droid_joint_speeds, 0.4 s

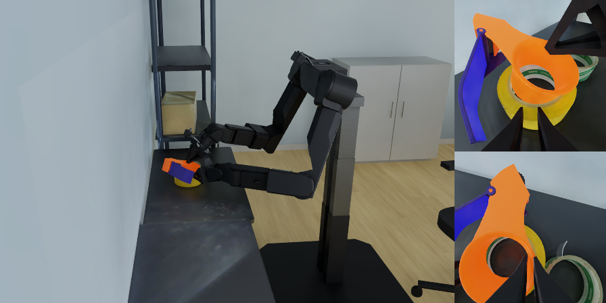R joints -26 4 30 -87 -8 -14 64, 539 -63 84, 69 13 -71, 25 -97 6, 7. L joints 21 -13 -26 78 20 -27 -23, 510 23 48, 62 -69 -38, -75 -66 -2, 16. Camera 574 1780 796, -10 -93 -34, -99 11 0

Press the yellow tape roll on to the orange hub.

[-0.10, -0.01, -0.04, 0.12, -0.15, 0.04, 0.20, 1.00, 0.00, 0.00, 0.00, 0.00, 0.00, 0.00, 0.01, 0.83]
